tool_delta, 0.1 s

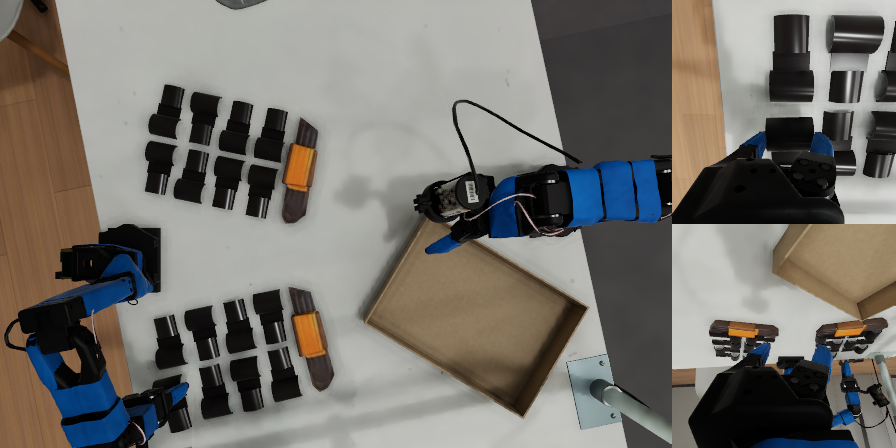R 115 579 15, -63 78 -6, 7 -2 -100, 49. L -256 666 -235, 0 100 1, 97 0 23, 41. Camera 710, -1 100 2, 100 1 0

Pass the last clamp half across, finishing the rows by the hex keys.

R500500500500500500499 L498498503500498501477
